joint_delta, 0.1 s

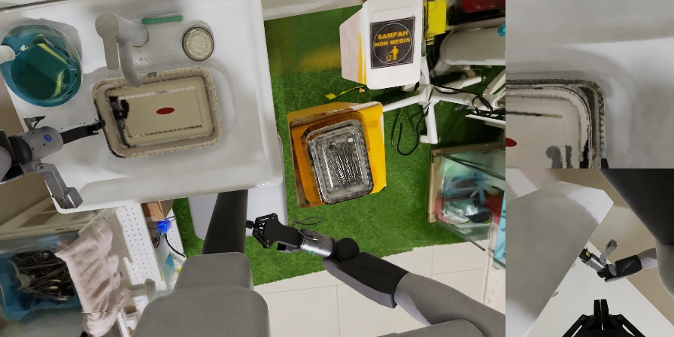R joints 27 82 -115 -117 -102 48 -37, 132 -95 88, 41 91 0, -65 29 70, 0. L joints -98 55 127 -88 32 -47 -33, 411 263 13, 2 -18 -98, -4 98 -18, 19. Camera 508 -149 747, -33 4 -94, -10 -99 -1

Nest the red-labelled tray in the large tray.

L467516501484472477468501
